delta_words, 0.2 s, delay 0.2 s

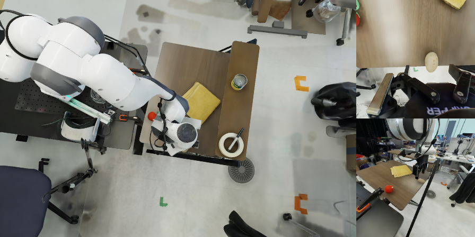R 24 1049 107, -2 100 0, 98 2 -21, 88. Camera 1119, 0 98 22, 100 0 0

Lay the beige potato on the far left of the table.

R right 13 down 15 near 11 cw 1 tipright 1
